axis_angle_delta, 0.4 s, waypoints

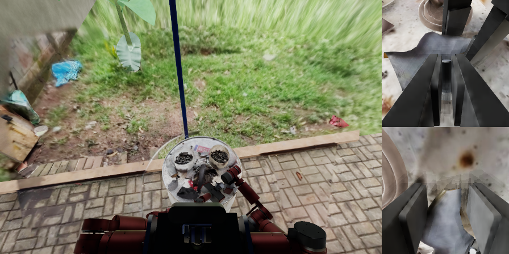R 427 -206 21, 2 12 -99, -96 26 1, 34. L 407 -157 36, 54 -54 -65, -71 -71 1, 7. Camera -97 -3 1292, 66 4 -75, 2 -100 -3

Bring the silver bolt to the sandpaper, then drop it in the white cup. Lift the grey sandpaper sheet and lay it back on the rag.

right position: -0.1 0.0 0.0; rotation: -0.52 -0.03 -0.85 2.1; gripper: 3.0
left position: -0.7 2.2 4.9; rotation: 0.06 -0.86 -0.50 0.5; gripper: 0.2
